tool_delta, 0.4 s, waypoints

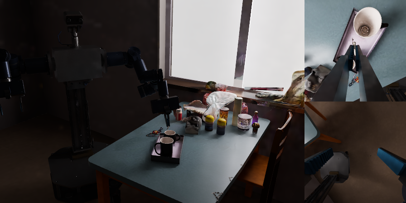R -757 544 1339, 14 96 -24, -91 3 -41, 92. L 94 678 1459, 15 97 -17, -96 10 -25, 4. Base. Camera 862, 0 34 94, 100 0 0

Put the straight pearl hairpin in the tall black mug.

R500500500500500500500 L563523497494514476496 B500500500
